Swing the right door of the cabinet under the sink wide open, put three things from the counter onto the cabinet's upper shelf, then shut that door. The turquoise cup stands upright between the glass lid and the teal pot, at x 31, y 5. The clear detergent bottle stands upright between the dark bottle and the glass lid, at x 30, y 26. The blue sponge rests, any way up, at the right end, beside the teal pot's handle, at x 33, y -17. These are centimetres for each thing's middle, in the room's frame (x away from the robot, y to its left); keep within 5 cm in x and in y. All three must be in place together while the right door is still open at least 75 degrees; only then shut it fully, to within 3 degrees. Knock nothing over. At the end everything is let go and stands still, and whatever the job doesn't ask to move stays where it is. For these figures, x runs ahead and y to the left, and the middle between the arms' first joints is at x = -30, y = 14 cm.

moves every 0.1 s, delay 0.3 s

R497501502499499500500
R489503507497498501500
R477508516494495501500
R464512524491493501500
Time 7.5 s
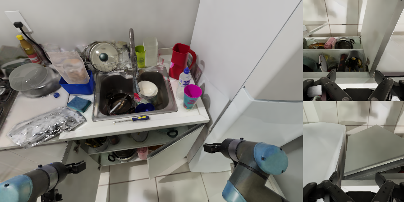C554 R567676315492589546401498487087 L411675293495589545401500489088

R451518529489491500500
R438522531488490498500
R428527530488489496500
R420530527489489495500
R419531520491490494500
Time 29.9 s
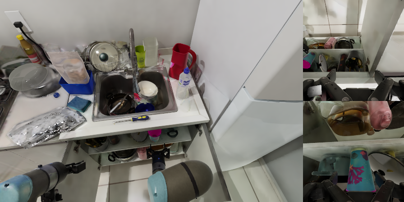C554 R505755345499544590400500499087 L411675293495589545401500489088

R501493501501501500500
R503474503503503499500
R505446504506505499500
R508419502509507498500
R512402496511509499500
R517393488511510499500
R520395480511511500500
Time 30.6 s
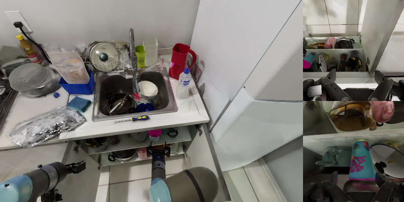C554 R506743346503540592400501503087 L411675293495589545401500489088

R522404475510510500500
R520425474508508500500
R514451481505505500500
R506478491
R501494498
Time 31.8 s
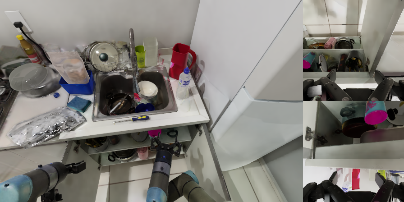C554 R517690336521521595402500522087 L411675293495589545401500489088

R529449592495499501500
R541444589495499501500
R547444578496500501500
R544452559496500501500
R531468537
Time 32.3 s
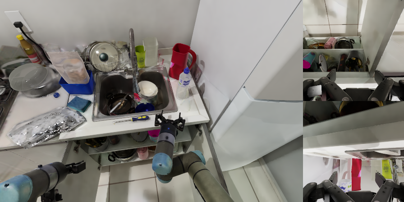C554 R524674365521527594402501521087 L411675293495589545401500489088

R515486516
R504497504
R501502501
hold
hold
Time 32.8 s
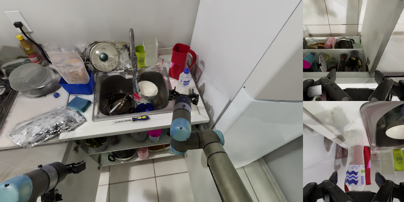C554 R538658385520531593402500521087 L411675293495589545401500489088

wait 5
R501500506
R501501512
R502500517
R502501516
R502500512
R501501510
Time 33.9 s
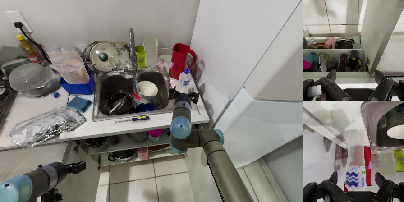C554 R539659388520531593402500521087 L411675293495589545401500489088

R502499510
R502500511
R502500510
R501500509
R502499508
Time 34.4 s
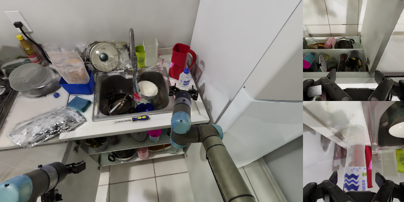C554 R539659392520531593402500521087 L411675293495589545401500489088

R502499508
R502501507
R501500506
R501500505
R501499505
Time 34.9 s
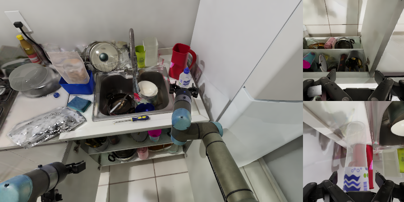C554 R540659397520531593402500521087 L411675293495589545401500489088

R501500505
R500500504
R500499503
R500499503
R501499503
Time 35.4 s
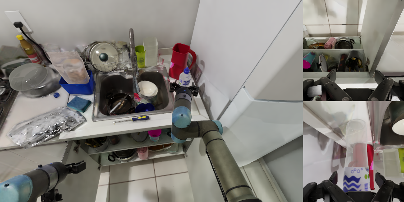C554 R541660399520531593402500521087 L411675293495589545401500489088

R501500503
R501500503
R500500503
R500499503
R500499503
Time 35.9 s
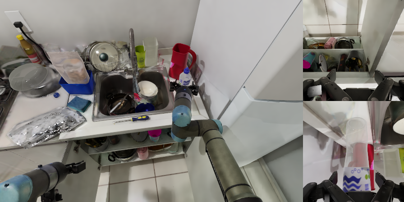C554 R541660400520531593402500521087 L411675293495589545401500489088

R501500503
R501500503
R501500503
R500499503
hold
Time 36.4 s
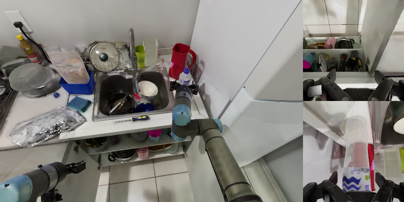C554 R541660401520531593402500521087 L411675293495589545401500489088

hold
hold
hold
R500499500500500500460
R500499500500500500460
R500499500500500500460
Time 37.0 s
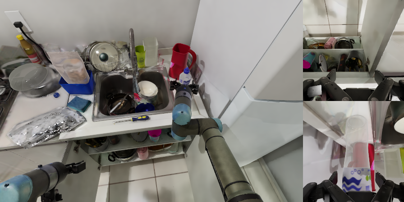C554 R541660402520531593402500521087 L411675293495589545401500489088

R500499500500500500460
R500499499500500500460
R500499499500500500460
R500499499500500500460
hold
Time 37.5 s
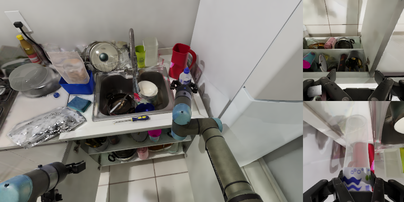C554 R541660402520531593402500521060 L411675293495589545401500489088

R500493500
R500487500
R500485500
R500491500
R500497500
hold
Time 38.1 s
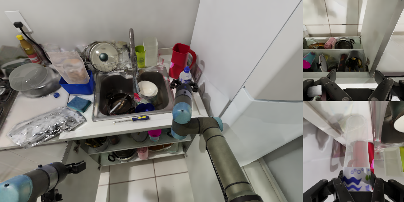C554 R541657402520531593402500521060 L411675293495589545401500489088

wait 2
R491498490
R467493463500498500490
R438488424500496501490
R421486387500493501490
R423489364500492500490
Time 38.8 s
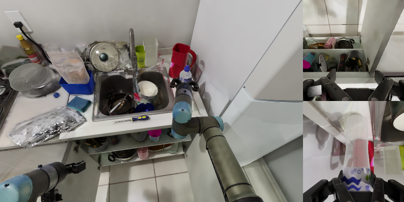C554 R540655400520531593402500521060 L411675293495589545401500489088

R454495407500495500490
R467499408500495500490
R478505408500496500490
R476507389500494500490
R490506429501496500490
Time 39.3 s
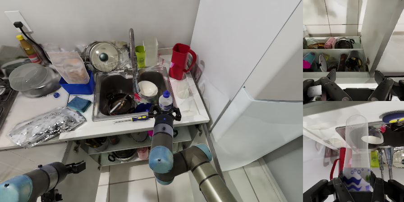C554 R511651356511531594401500512060 L411675293495589545401500489088

R497504469
R500502492
hold
hold
hold
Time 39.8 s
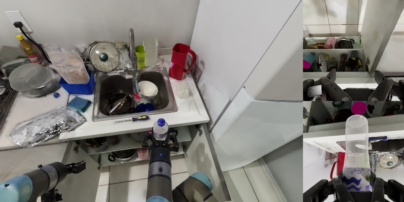C554 R505653324505531595400500506060 L411675293495589545401500489088

R495507503499500500490
R483526508496499500490
R467554515492498501490
R452582517489497502490
R442605515486497502490
R439621507485497501490
R442630497484498500490
R449632486484499500490
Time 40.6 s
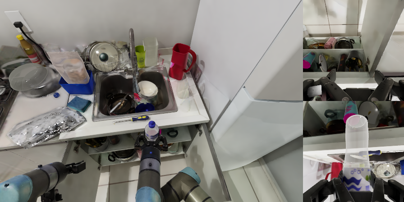C554 R493674329503540592400499503060 L411675293495589545401500489088

R458624478485499499490
R470609474488500498490
R480585475491500498490
R490554482494500499490
R496524492
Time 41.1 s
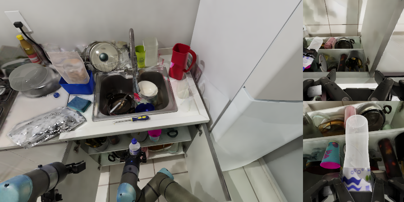C554 R470729326500561580400499501060 L411675293495589545401500489088

R499507498
hold
hold
hold
R488501516500498500490
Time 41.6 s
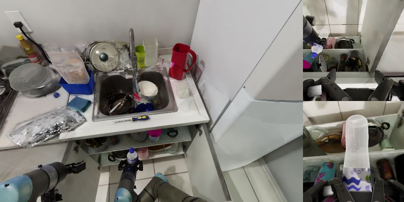C554 R466748320501566575400500501060 L411675293495589545401500489088

R464499553501492500490
R445497588502486500490
R452497585502487500490
R476499547501493500490
R494501513
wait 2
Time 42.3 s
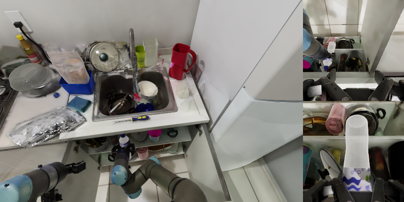C554 R450747346490564576401500487060 L411675293495589545401500489088

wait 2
R500495503502500500490
R500489506505500500490
R499485508506500501490
R498485508506500501490
R498488506505500501490
R499492508508500501490
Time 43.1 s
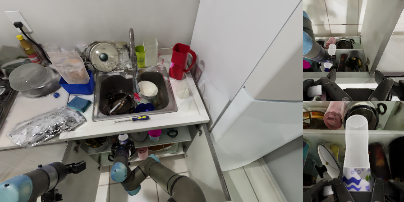C554 R449745349490562578401500487060 L411675293495589545401500489088

R499497508509500501490
R498499510511500501490
R498499508510500501490
R498499507508499501490
R499500505506500501490
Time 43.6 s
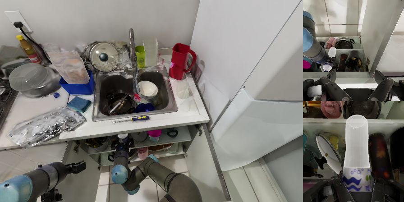C554 R449741352489552585401500487060 L411675293495589545401500489088

R499501506506500501490
R500502506507500501490
R499502505506500501490
R499501504505500501490
R499501504505500501490
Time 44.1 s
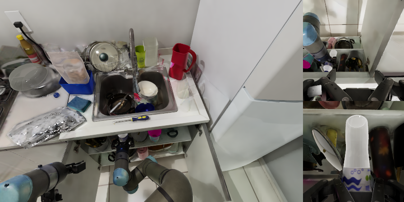C554 R448741355488541590401500486060 L411675293495589545401500489088

R499501503505500500490
R500501503504500500490
R500501503504500500490
R499501502
R499502502
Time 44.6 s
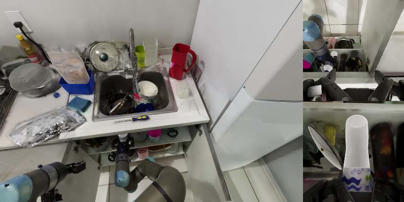C554 R448741357487534593401500486060 L411675293495589545401500489088

R500501501
R500502501
R500502501
R500503501
R500503502
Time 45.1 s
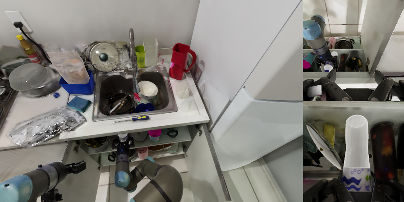C554 R448742358487531594401501486060 L411675293495589545401500489088

R500503502
R500502502
R500502501
hold
hold
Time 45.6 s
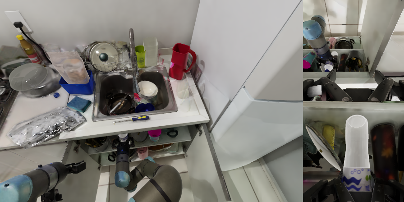C554 R448743358487531594401501486060 L411675293495589545401500489088

hold
hold
R500500501500500501528
R500499500500500501528
R500499500500500500528
R500499500500500500520
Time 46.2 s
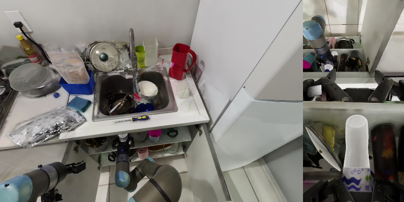C554 R448744358487531594401501486060 L411675293495589545401500489088

R500499500500500500508
R500498500
R500498500
hold
hold
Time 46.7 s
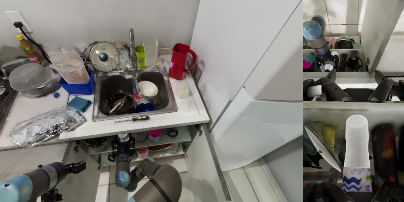C554 R448744358487531594401500486087 L411675293495589545401500489088

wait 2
R500495497499500500500
R501482490497498499500
R503465479495497499500
R506453468494495498500
R510449459493494499500
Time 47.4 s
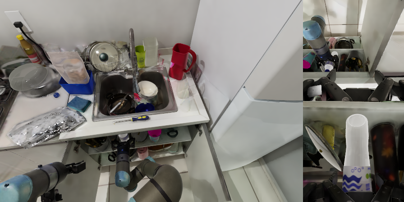C554 R448742358487531594401500486087 L411675293495589545401500489088

R514452453492494498500
R517459452492494499500
R516471458494496499500
R512483471496497500500
R505493487
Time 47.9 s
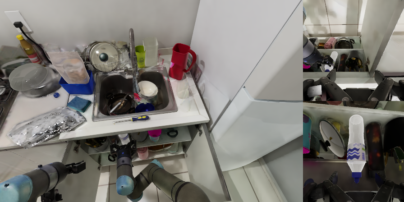C554 R452723342480542589402501478087 L411675293495589545401500489088

R501498496
hold
hold
hold
R494481501500496500500
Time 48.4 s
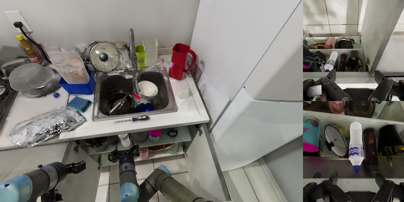C554 R456716332478546586403500475087 L411675293495589545401500489088

R485435500501487500500
R481391494502478501500
R487393489503479501500
R495441491502488501500
R499484497501497500500
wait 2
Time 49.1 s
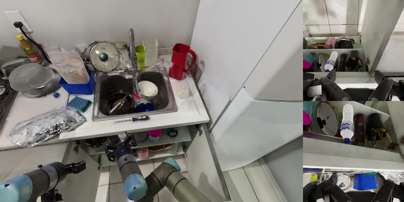C554 R451685330459544580411500454087 L411675293495589545401500489088

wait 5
R496500504500499499500
R483499513499495498500
R466498527497489495500
R451498541496484493500
R442498551495480492500
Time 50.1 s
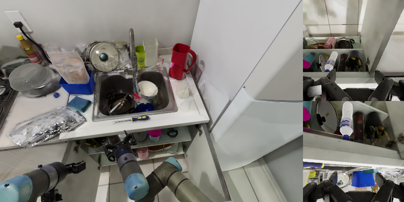C554 R449683331457544579412501452087 L411675293495589545401500489088

R438499556495477493500
R439499558495475494500
R445500557495475496500
R452500553495476498500
R462500547496478500500
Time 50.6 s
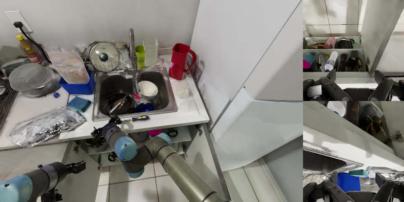C554 R429682348444553564426504433087 L411675293495589545401500489088

R471500539497481501500
R481499529498486501500
R489499518499491501500
R496500508500496501500
R500500503
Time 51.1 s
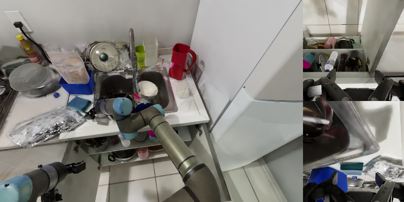C554 R408682372426558535457501410087 L411675293495589545401500489088

hold
hold
hold
R496502503
R491505505
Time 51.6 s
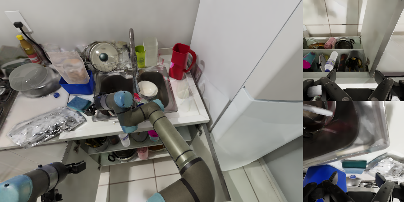C554 R406682375424557531463500407087 L411675293495589545401500489088

R487507506
R488507505
R490506505500499500500
R491506504
R491505503
R491505503
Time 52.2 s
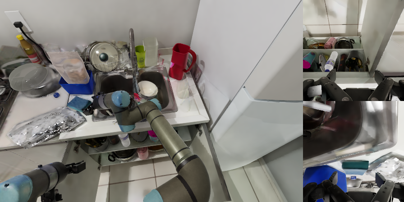C554 R402684377424557531463500407087 L411675293495589545401500489088

R493504503
R494504503
R494504502
R494503502
R496503501
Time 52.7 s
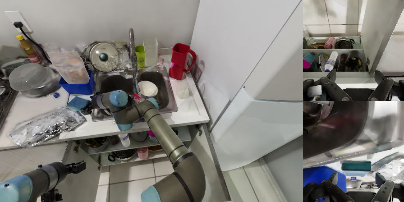C554 R399686379424557530463500407087 L411675293495589545401500489088

R497502501
R497504501
R497504500
R498504500
R498503500
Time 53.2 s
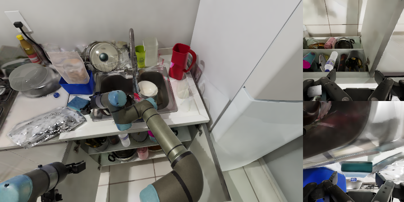C554 R397687380424557530463500407087 L411675293495589545401500489088

R498504500
R498503500
R498502500
R498503500
R498503500
